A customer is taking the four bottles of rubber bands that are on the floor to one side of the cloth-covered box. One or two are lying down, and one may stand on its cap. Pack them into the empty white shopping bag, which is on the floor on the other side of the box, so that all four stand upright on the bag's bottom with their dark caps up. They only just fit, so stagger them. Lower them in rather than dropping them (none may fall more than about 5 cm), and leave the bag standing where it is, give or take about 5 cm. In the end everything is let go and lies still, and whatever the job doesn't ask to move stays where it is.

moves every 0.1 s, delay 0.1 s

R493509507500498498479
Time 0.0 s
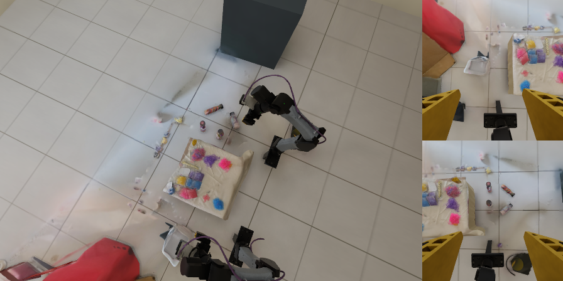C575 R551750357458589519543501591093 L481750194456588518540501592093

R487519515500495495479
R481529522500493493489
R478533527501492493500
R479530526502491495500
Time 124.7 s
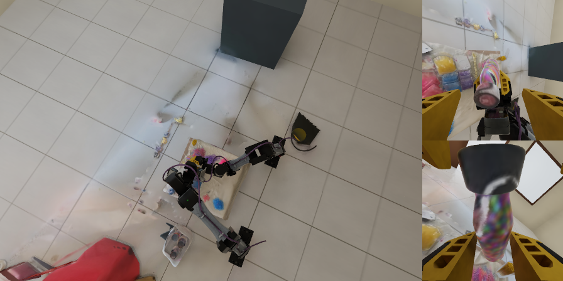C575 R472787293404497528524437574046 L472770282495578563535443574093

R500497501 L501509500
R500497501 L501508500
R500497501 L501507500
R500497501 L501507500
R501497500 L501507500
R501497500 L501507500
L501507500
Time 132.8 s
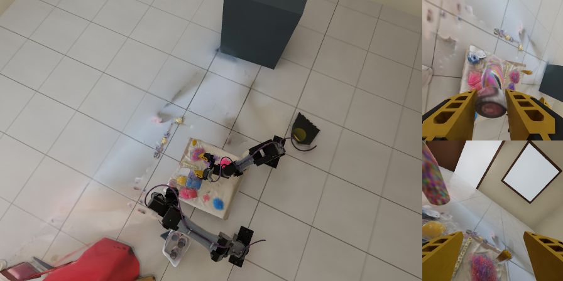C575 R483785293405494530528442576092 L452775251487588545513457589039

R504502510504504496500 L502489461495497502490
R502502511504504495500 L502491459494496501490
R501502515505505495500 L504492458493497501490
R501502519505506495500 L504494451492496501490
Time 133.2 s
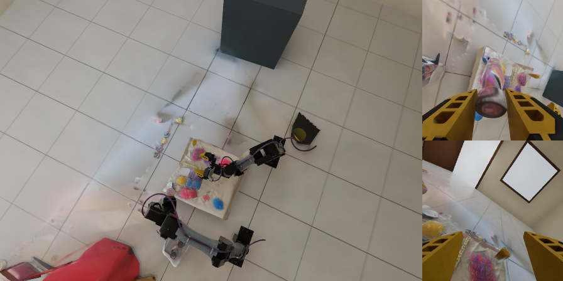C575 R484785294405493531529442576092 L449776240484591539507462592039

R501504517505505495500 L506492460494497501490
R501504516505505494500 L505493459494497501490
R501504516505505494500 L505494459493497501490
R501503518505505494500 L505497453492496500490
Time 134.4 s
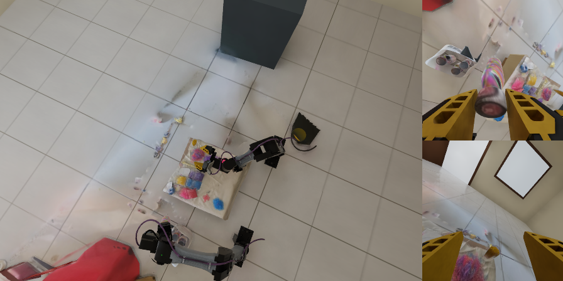C575 R484783305408493540536443574092 L444783206482596520487478597039

R501504516505504494500 L507498464493497500490
R501505515505504493500 L504497463493497502490
R500504515505504493500 L503499462493497502490
R500504517504505493500 L503503456492496501490
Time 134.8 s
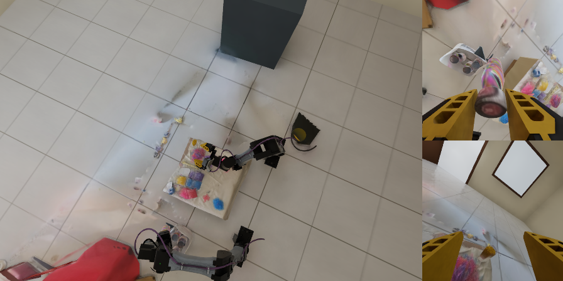C575 R484783309410493542539443572092 L444786194483598513481484597039

R500505514505504493500 L502498465493497502490
R500507514505504492500 L499501465493497503490
R500507515505504492500 L498507466493497502490
R500507517505505492500 L498512464493496501490
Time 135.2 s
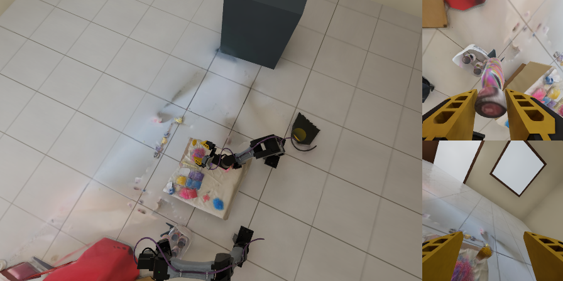C575 R484782312411492545541444572092 L443789183483598507474489596039

R500507514505504492500 L498509469494497501490
R500507512505504492500 L496513476495498501490
R500507510505503492500 L496518485496500500490
R500507511504504492500 L496522490497501499490
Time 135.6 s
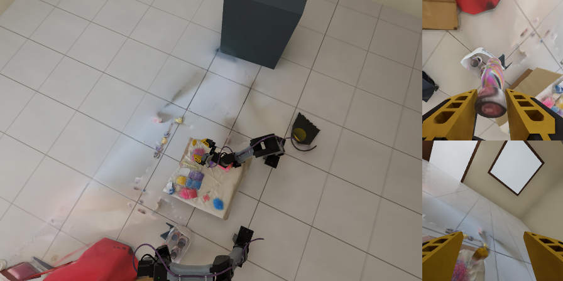C575 R484781315412492547543444571092 L442792176482598502469492595039

R500507511504504491500 L497522490498501498490
R500507510504503491500 L497521489498501498490
R500507509504503491500 L499519490498500498490
R499509508505503491500 L499517491498501498490
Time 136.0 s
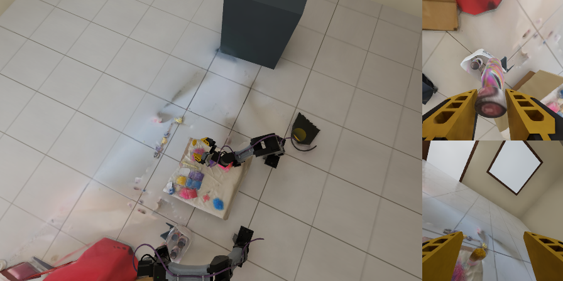C575 R484780317413491548544444570092 L440796174482598502469493595039

R499511508505503491500 L500516492498501498490
R499511507505503491500 L500517492498501497490
R499511508505503491500 L501517492498500497490
R499511507505502491500 L502515492498501497490
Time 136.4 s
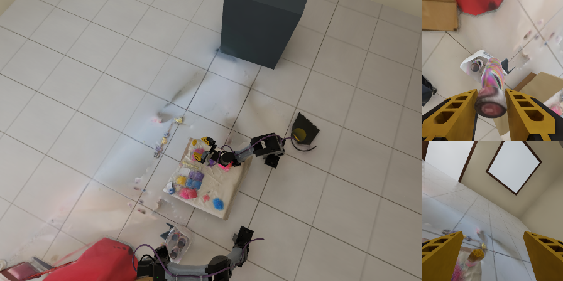C575 R484780318413491549545444570092 L439799173481598502468493595039

R499511506504502491500 L503511493498501497490
R499511505504502490500 L504509494498501498490
R499511504505502490500 L504508494498501498490
R499511504505502491500 L504508494498501497490
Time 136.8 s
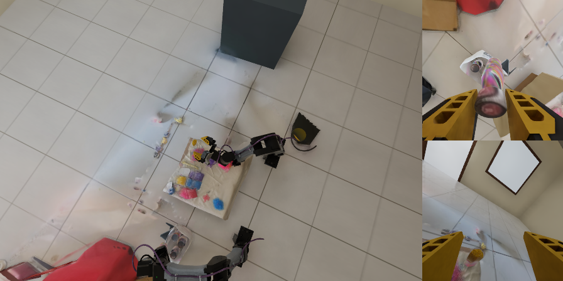C575 R484780318414491550545444569092 L439800173482598501468493594039

R499511504504502491500 L504507494498501497490
R499510504504502491500 L504507494498501497490
R499510504504502491500 L504507494498501498490
R499511504504502491500 L504506494498501498490
R499511504504502491500 L504506495
R499510504504502491500 L504506496
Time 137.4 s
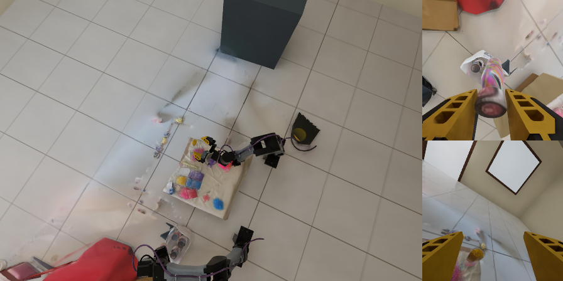C575 R484780318414491550545444569092 L439801172482598501468493594039

R499510504504502491500 L504506497
R499511504504502491500 L504506497
R499511504504502491500 L504506497
R499511504504502491500 L503505497
R499510504504502491500 L502503498
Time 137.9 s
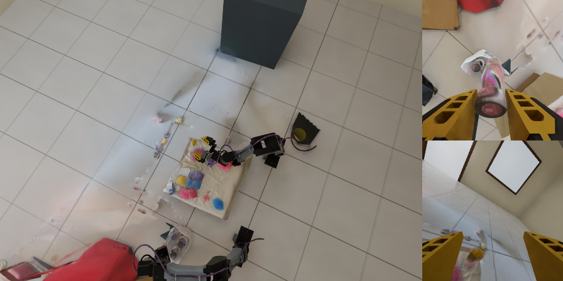C575 R484780318414491550545444569092 L440802172483599500469494595039

R499511504505502491500 L501501498
R499510504504502491500 L500501499
R499509504504502492500
R499509504504502492500
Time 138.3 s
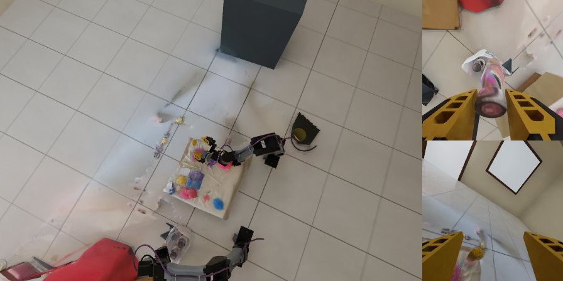C575 R484781318414492550545443569092 L440802172483599500469495595039

R499508504504502492500
R499508504504501492500
R499508504504501492500
R499508503504501492500
R499508503504501493500
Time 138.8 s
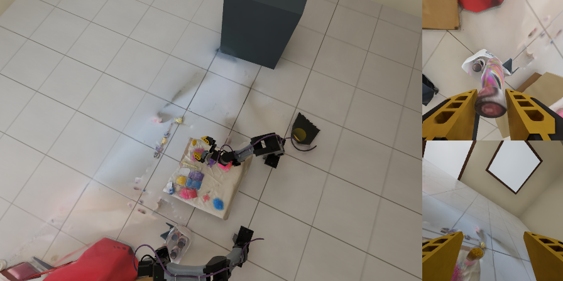C575 R484781319414492550545443569092 L440802171483599500469495595039

R499508502504501493500
R499508502504501493500
R499508502504501492500 L501502500500500499490
R499508502504501493500 L501505499
R499508502504501492500 L501508498500500497490
R499508502504501493500 L501509498500499497490
R499508502504501493500 L502510498500499497490
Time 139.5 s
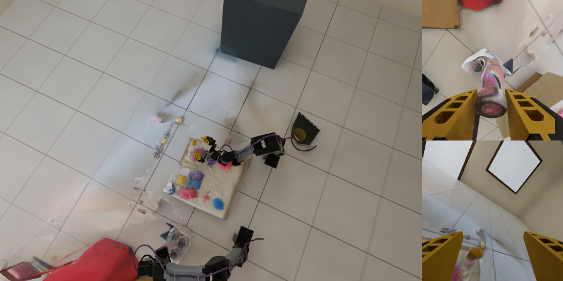C575 R484781319414492550545443569092 L440804171485599500469495595039

R499508502504501493500 L502507499
R499508502504501493500 L502506499500499498490
R499508502504501493500 L502509498500499497490
R499507502503501493500 L503511498501499496490
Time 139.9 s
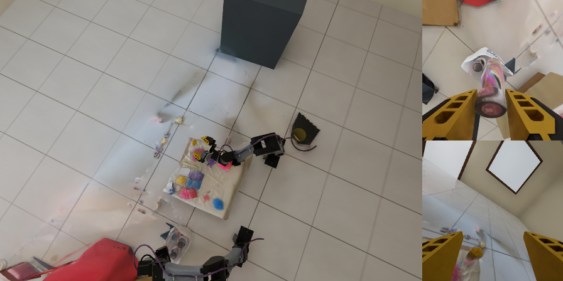C575 R484781319414493550544442568092 L440807170487599500468496595039

R499505502502501494500 L502509499501499497490
R500503502502501496500 L502506500500500498490
L502505501500500498490
L502507502501500497490
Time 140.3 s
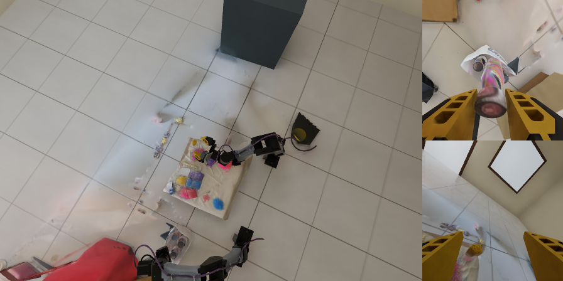C575 R484783319414496550542439567092 L440810170490600500467497594039

L503510502501500497490
L503510502501500497490
L503508502501500497490
L503509502501500497490
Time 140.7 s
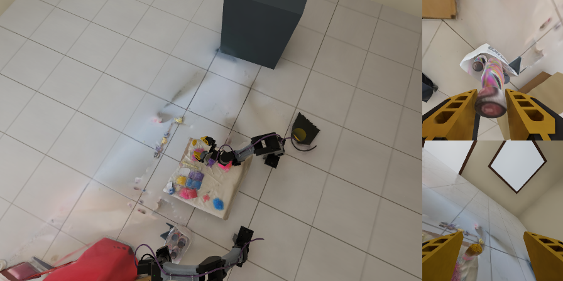C575 R484783319414497550541438566092 L441812170492600500467498594039

L504510502501500496490
L503510502501500496490
L503509502501500497490
L503508502501500497490
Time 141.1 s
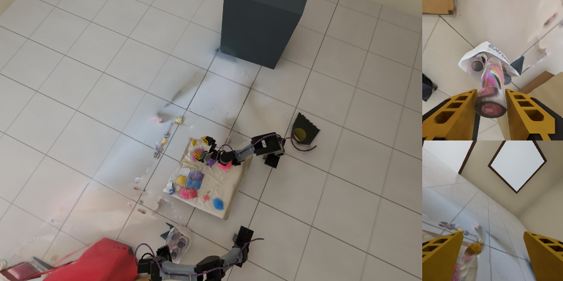C575 R484783320414497551541437566092 L441816170496600500467499594039

L503507502
L504508502501500497490
L505510502501500496490
L506511502501500495490
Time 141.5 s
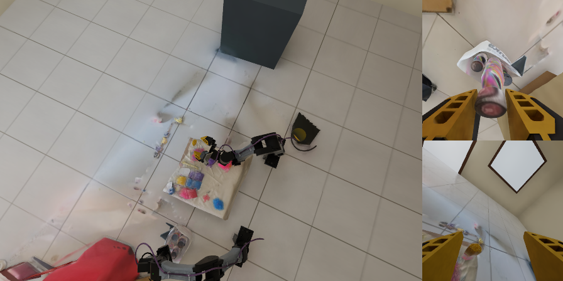C575 R484783320414497551541437566092 L441818170497600500467499594039

L506511502501500495490
L505509502501500496490
L504507502501500496490
L504507502
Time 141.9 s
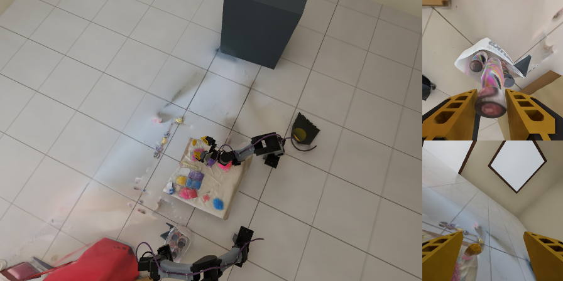C575 R484783320414497551541437566092 L442821170500600500467500594039

L503508502
L502508502
L501509502
L503510502
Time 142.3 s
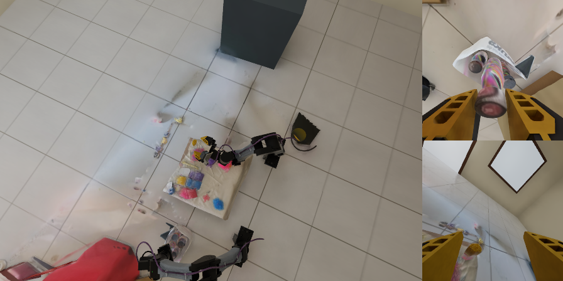C575 R484783320414497551541437566092 L442823170501600500467500594039

L504512502
L505512503
L505513503500500498490
L505512503
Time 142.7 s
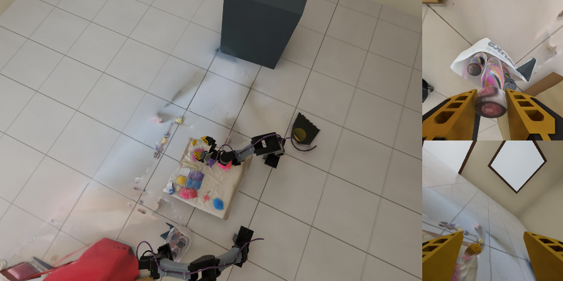C575 R484783320414497551541437566092 L441826170501600500467500594039

L504512503
L503512503
L504512503
L505513504
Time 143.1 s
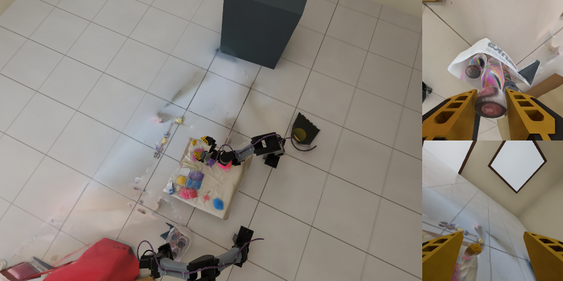C575 R484783320414497551541437566092 L441829170501600500467500594039

L505512504
L504512504
L504512504
L505512504
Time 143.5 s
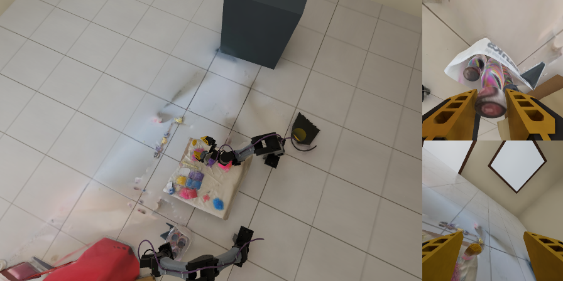C575 R484783320414497551541437566092 L441832170501600500467500594039

L505513503
L505512503
L505513504
L505512504
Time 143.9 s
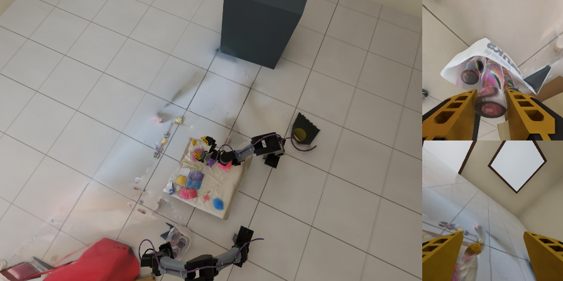C575 R484783320414497551541437566092 L441835170500600500467500594039

L505512504
L505512504
L505513504
L506512504
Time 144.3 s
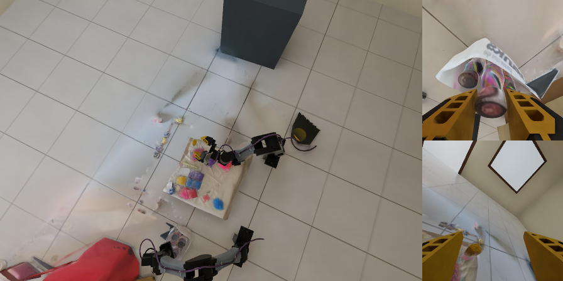C575 R484783320414497551541437566092 L441838170500600500467500594039

L506512504
L506512503
L505512503
L506512503
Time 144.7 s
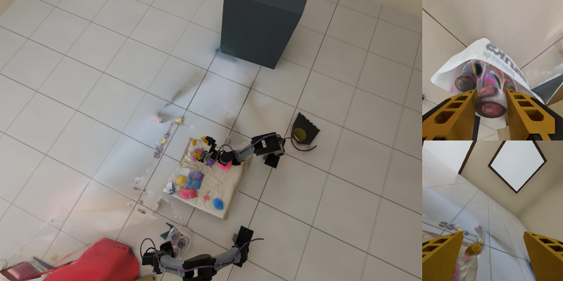C575 R484783320414497551541437566092 L441841170500600500467500594039

L506512504
L506512504
L506513504
L506513504
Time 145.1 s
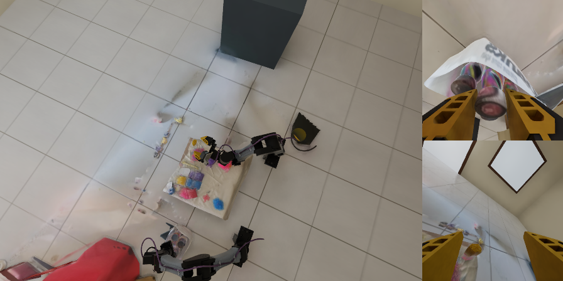C575 R484783320414497551541437566092 L441844170500600500467500594039

L506513504
L506513503
L506512503
L507512503
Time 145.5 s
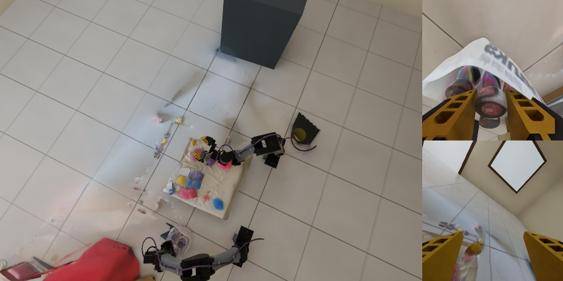C575 R484783320414497551541437566092 L441847170500600500467500594039

L507513504
L508516504
L508518504
L508521503
L508521504
L508524504
L508527504
L508529503
L509532503
L500500500500500500490
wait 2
L500501502
L500501502500500500514
L500501502500500500513
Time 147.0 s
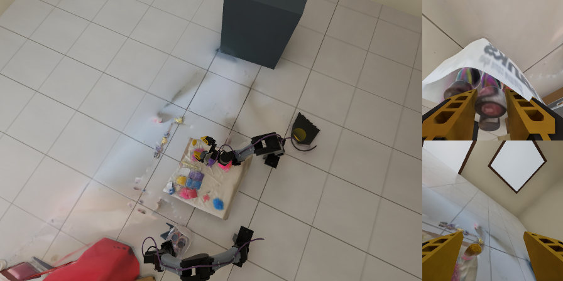C575 R484783320414497551541437566092 L440847170500600500467500594039

L500501502500500500511
L502501502
L503501502
L503501502
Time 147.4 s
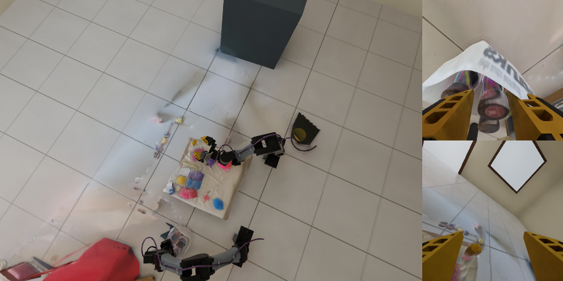C575 R484783320414497551541437566092 L439847170498600500467499594050

L503501502
L503501502
L503489502
L503476502
L503456501
L502437501
L499417501
L497426501
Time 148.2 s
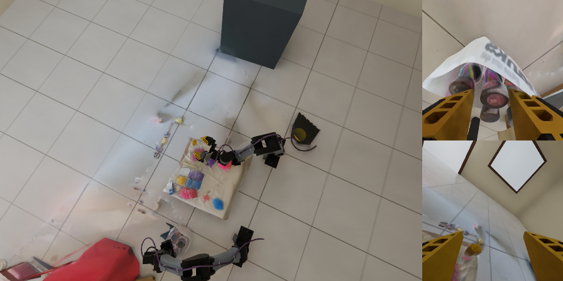C575 R484783320414497551541437566092 L440839170501600500467500594050

L501424501
L508429501
L510427502
L510428502
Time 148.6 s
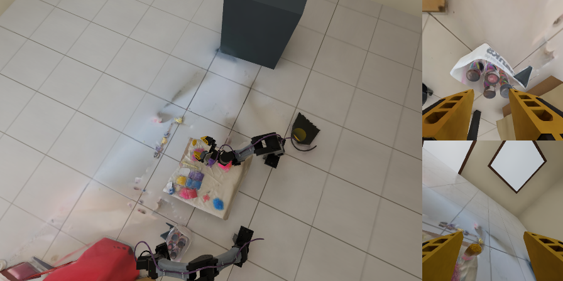C575 R484783320414497551541437566092 L437825169498600500467499594050

L511431502
L514449502
L514464502
L514474502
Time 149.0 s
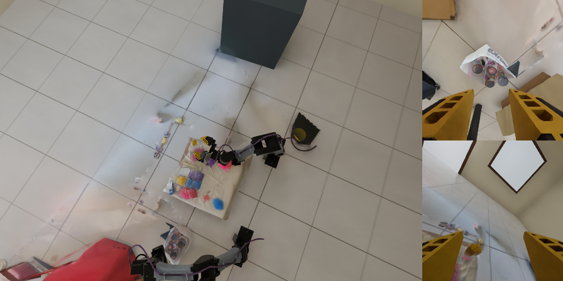C575 R484783320414497551541437566092 L436812169498600500467499594050

L510476501
L507476501
L506476501
L505476502
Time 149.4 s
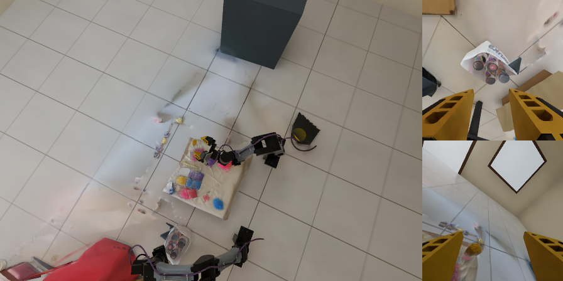C575 R484783320414497551541437566092 L438811169501600500467500594050

L505476502
L505476501
L505476501
L505476501
L505476501
L505476501
L505476501
L503477501
L501482501
L501491501
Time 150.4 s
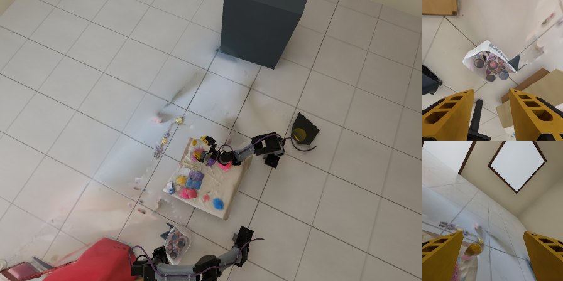C575 R484783320414497551541437566092 L439807169500600500467500594050

L502499501
hold
hold
hold
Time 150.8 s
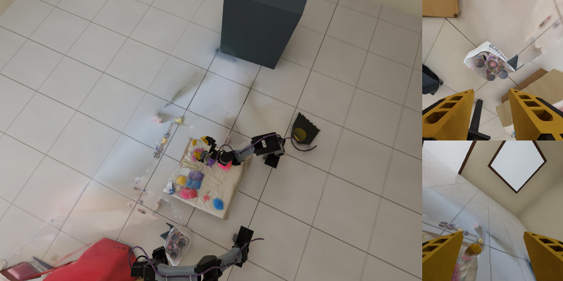C575 R484783320414497551541437566092 L439805170499600500467500594050

hold
hold
hold
hold
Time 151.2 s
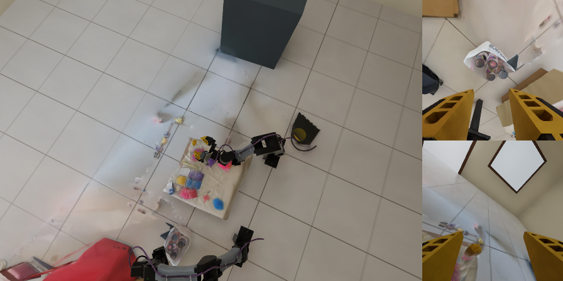C575 R484783320414497551541437566092 L439805170499600500467500594050

hold
hold
hold
hold
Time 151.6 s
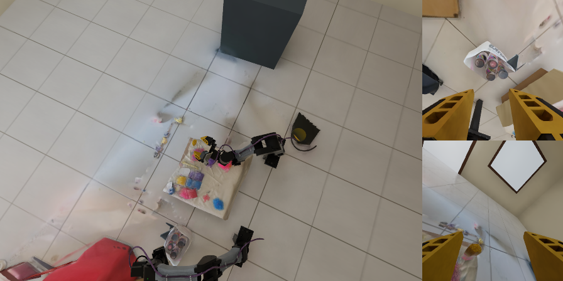C575 R484783320414497551541437566092 L439805170499600500467500594050

hold
hold
hold
hold
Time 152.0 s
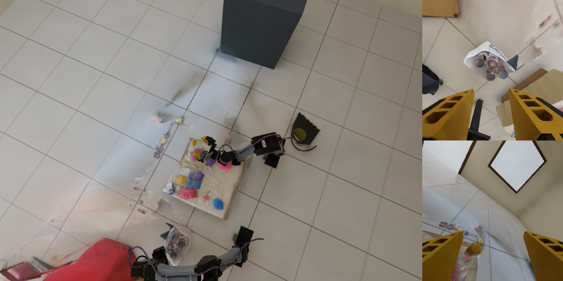C575 R484783320414497551541437566092 L439805170499600500467500594050

done
